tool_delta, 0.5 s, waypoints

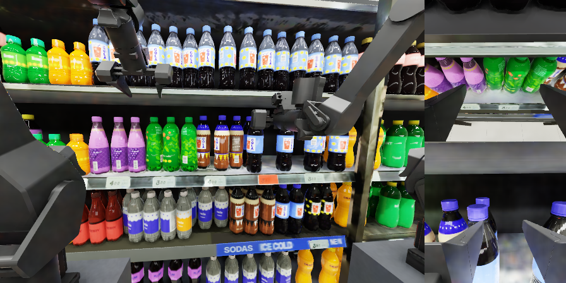R 215 -23 551, -8 -7 99, 100 0 8, 46. L -212 -93 470, -7 64 77, 100 0 9, 86. Camera 194, 0 11 99, 100 -1 0

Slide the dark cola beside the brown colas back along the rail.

R501465499500499500501 L500500500500500500500
